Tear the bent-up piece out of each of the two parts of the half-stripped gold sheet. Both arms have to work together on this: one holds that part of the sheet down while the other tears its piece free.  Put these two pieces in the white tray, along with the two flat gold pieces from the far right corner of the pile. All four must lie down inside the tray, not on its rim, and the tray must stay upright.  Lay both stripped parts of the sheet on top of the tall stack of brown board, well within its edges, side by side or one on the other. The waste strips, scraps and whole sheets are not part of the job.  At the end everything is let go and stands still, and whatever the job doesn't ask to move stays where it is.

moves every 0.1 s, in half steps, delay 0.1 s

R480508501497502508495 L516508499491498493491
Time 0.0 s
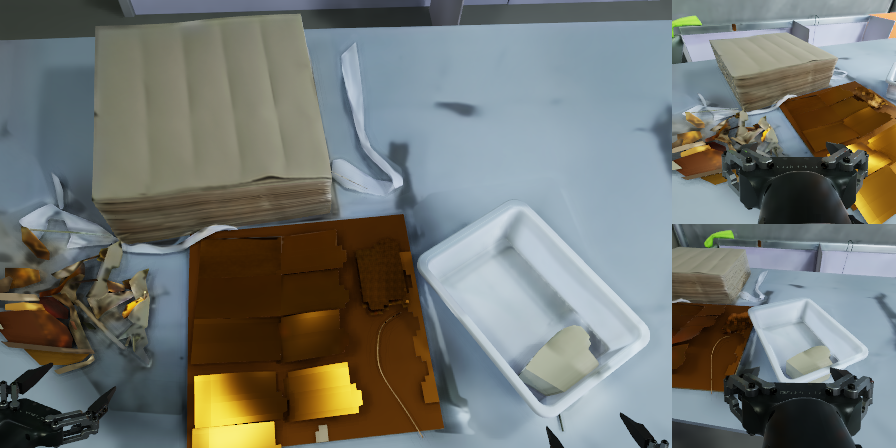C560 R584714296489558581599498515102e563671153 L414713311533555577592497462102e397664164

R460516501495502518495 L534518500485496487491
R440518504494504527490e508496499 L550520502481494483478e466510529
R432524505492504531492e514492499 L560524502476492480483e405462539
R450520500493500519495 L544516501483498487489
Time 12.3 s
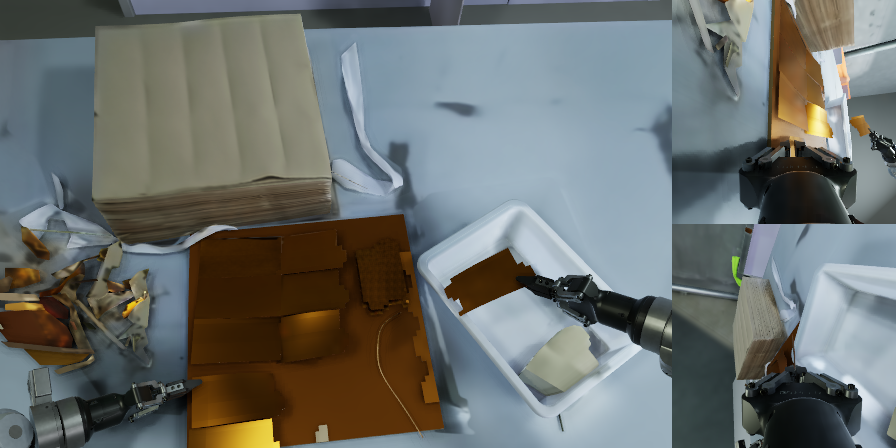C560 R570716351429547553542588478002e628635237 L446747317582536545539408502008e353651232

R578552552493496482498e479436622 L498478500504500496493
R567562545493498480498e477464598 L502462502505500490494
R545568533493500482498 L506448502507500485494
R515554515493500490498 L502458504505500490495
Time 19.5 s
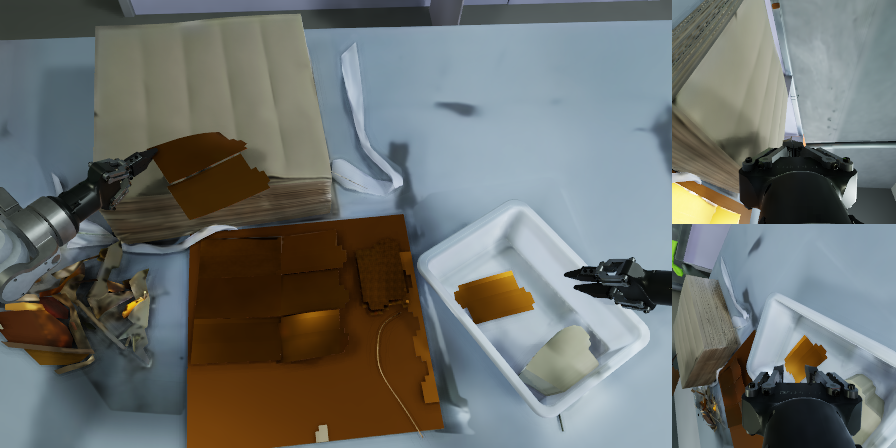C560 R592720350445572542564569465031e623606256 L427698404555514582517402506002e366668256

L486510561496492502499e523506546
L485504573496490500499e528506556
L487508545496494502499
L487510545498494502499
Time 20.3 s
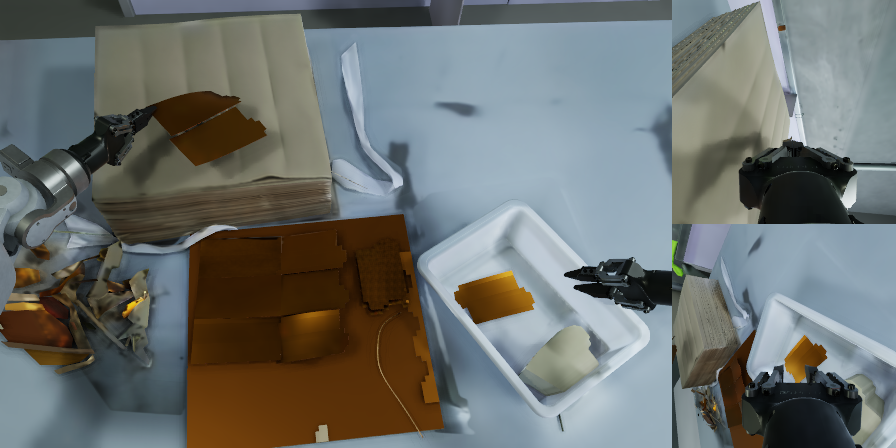C560 R592720350445572542564569465031e623606256 L422698428546518587518402510002e377671274

L486512559496492502499
L487504573498490500499
L489510543496494500499
L489516543492494503499
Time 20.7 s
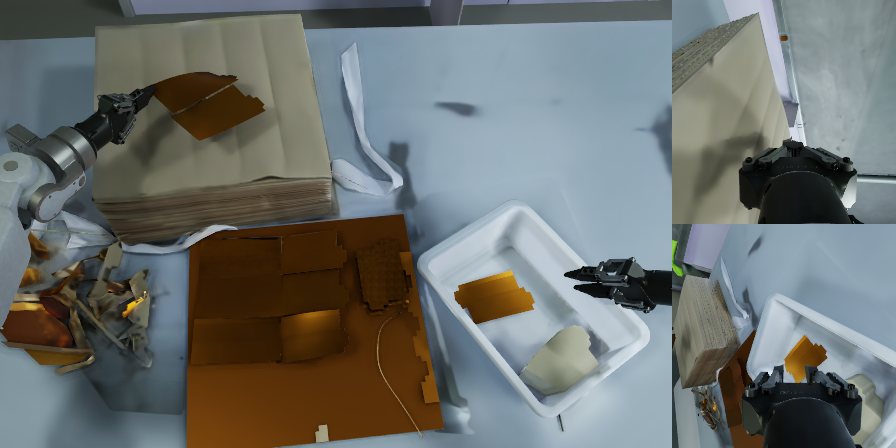C560 R592720350445572542564569465031e623606256 L420699440541520589518403513002e385669284

L490520559490494507499
L500514556492496505499
L499530544482496507499
L503548540473496512499
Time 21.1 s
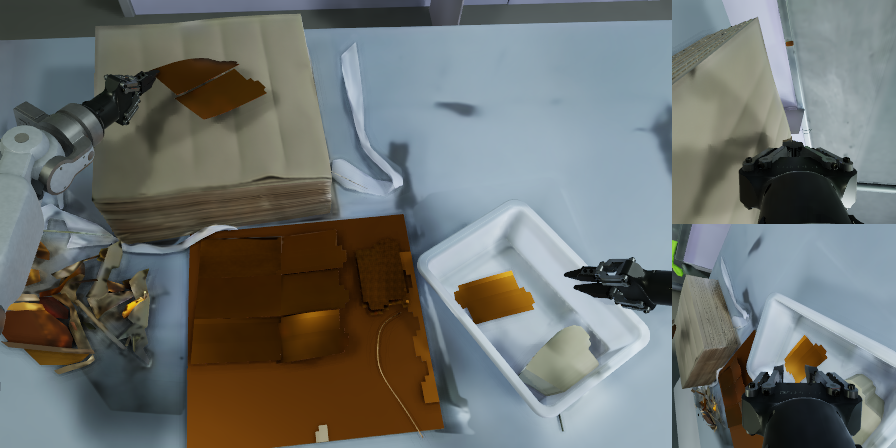C560 R592720350445572542564569465031e623606256 L421703450537530588523405523002e393665293

L510542527482498507514
L501544510492500503507
L488558495494500502507
L494544498
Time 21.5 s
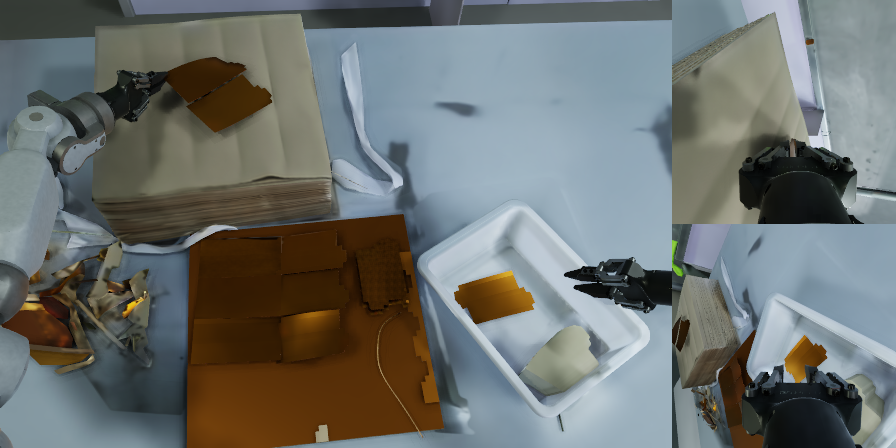C560 R592720350445572542564569465031e623606256 L421709453536535586524407528008e399661300

L502536498498500500506
L500534498
L500520498498500502523
L500510498498500502521
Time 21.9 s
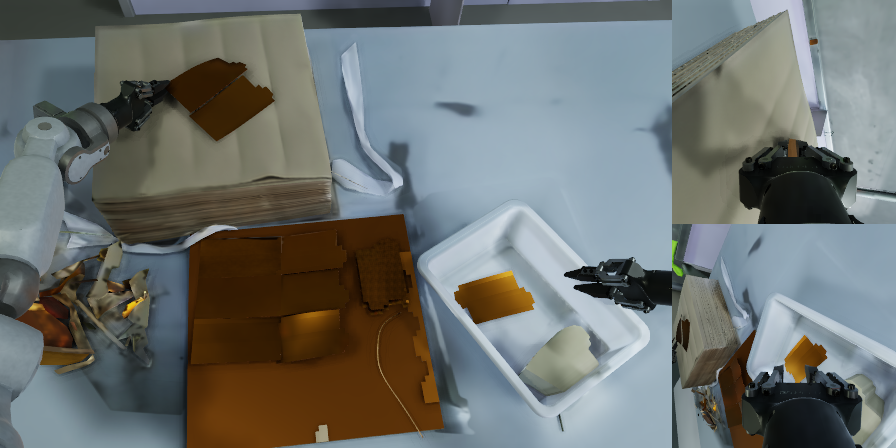C560 R592720350445572542564569465031e623606256 L421715453536535586524407528020e402661301

L502504498500500500514
L500504498
hold
hold
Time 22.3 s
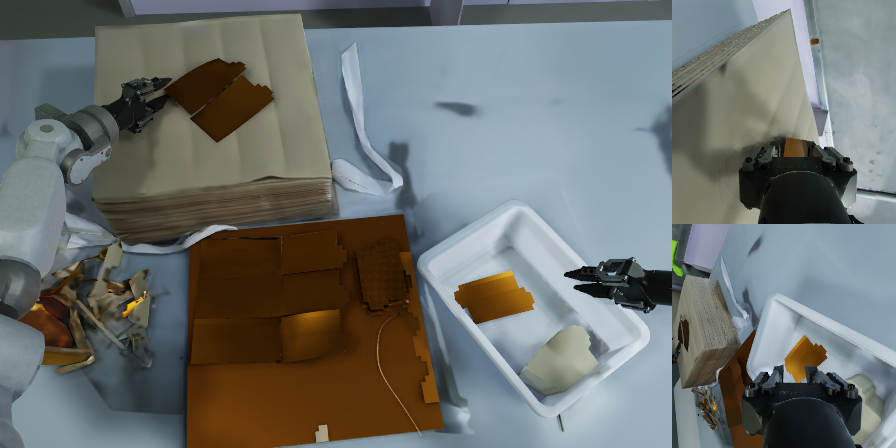C560 R592720350445572542564569465031e623606256 L422715453536535586524407528034e401662301

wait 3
L495502490
L491500481
L486500469
L489500463e443516454
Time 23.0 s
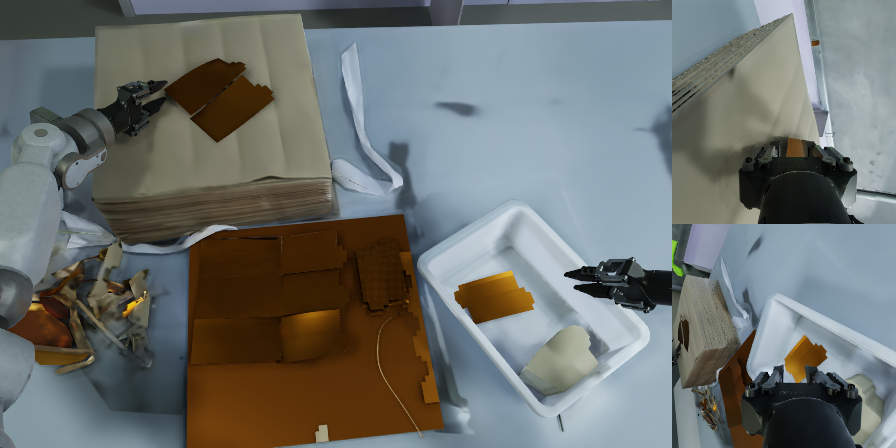C560 R592720350445572542564569465031e623606256 L418715448535535587523407528034e394664294

L488484451e430512443
L488470443
L501470464
L501458462
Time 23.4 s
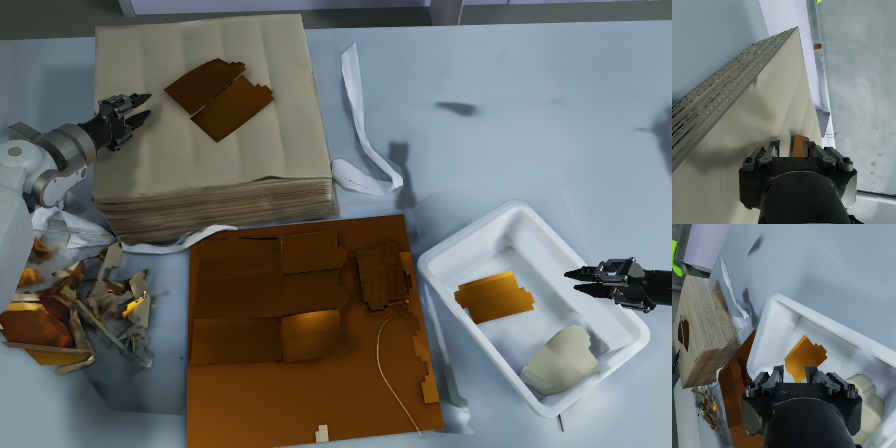C560 R592720350445572542564569465031e623606256 L414712440535536587524407529034e383666285

L490448445
L478444443
L495448454
L508472473
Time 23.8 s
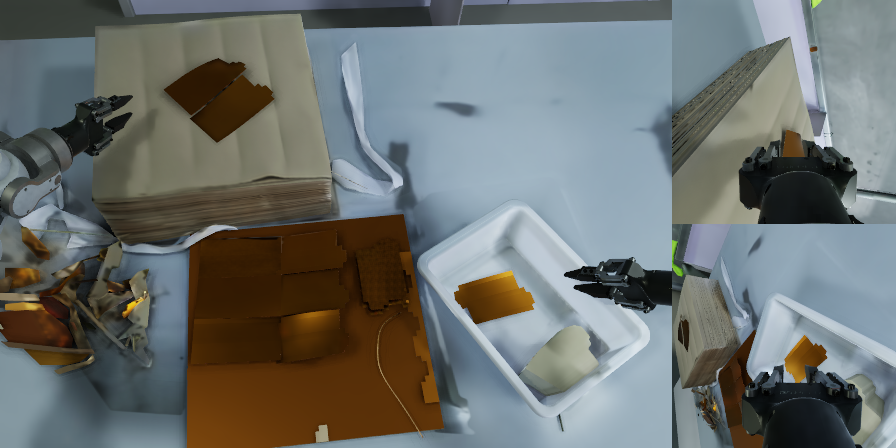C560 R592720350445572542564569465031e623606256 L410702430535536586524407528034e373664276

L505490492
L508500497
L504502498
L504500500
